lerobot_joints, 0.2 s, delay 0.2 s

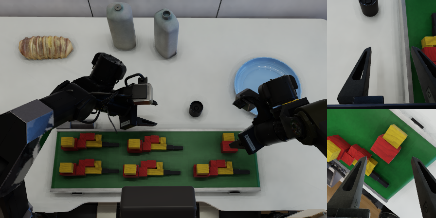R joints 18 92 -63 50 19 -11, 210 -204 105, 8 38 -92, 56 -78 -27, 57. L joints -35 114 -69 12 -40 44, 283 17 84, 0 -77 -63, -100 0 -1, 53. Camera 1 2 865, 35 -2 -94, 0 -100 2
{"right_j1.pos": 17.9, "right_j2.pos": 92.5, "right_j3.pos": -62.8, "right_j4.pos": 50.0, "right_j5.pos": 19.0, "right_j6.pos": -11.5, "right_grip.pos": 59, "left_j1.pos": -34.6, "left_j2.pos": 113.8, "left_j3.pos": -69.5, "left_j4.pos": 12.0, "left_j5.pos": -40.5, "left_j6.pos": 43.8, "left_grip.pos": 55}

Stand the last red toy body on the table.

{"right_j1.pos": 21.9, "right_j2.pos": 101.4, "right_j3.pos": -75.9, "right_j4.pos": 59.7, "right_j5.pos": 13.1, "right_j6.pos": 5.3, "right_grip.pos": 59, "left_j1.pos": -25.8, "left_j2.pos": 121.9, "left_j3.pos": -83.7, "left_j4.pos": 25.0, "left_j5.pos": -44.6, "left_j6.pos": 53.3, "left_grip.pos": 56}
